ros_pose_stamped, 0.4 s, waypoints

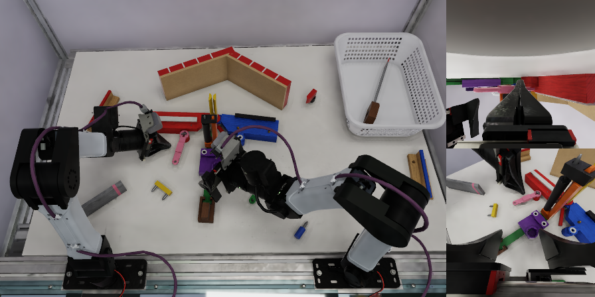R 249 42 71, 55 77 -32, 81 -59 -3, 89. L 357 176 24, 31 -86 -40, 94 33 2, 0. Camera -177 -14 929, 50 3 -87, 0 -100 -3
right_pose: {position: {x: 0.2493, y: 0.0424, z: 0.0705}, orientation: {x: -0.729, y: -0.361, z: -0.514, w: 0.273}}
right_gripper: {position: 0.0887}
left_pose: {position: {x: 0.3568, y: 0.1762, z: 0.0236}, orientation: {x: 0.489, y: 0.680, z: -0.309, w: 0.452}}
left_gripper: {position: 0.0000}

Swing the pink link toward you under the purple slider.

right_pose: {position: {x: 0.2493, y: 0.0423, z: 0.0704}, orientation: {x: -0.729, y: -0.361, z: -0.514, w: 0.273}}
right_gripper: {position: 0.0888}
left_pose: {position: {x: 0.3490, y: 0.1735, z: 0.0246}, orientation: {x: 0.486, y: 0.673, z: -0.326, w: 0.452}}
